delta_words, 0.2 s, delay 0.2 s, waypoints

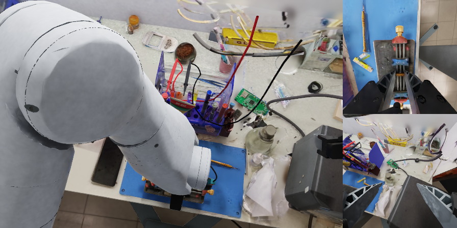R 345 526 171, -3 83 56, 100 -1 7, 82. L 17 740 99, 0 100 0, -19 0 -98, 19. Camera 790, 0 92 39, 100 0 0

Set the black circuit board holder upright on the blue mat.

L down 4 tipaway 0 close 14
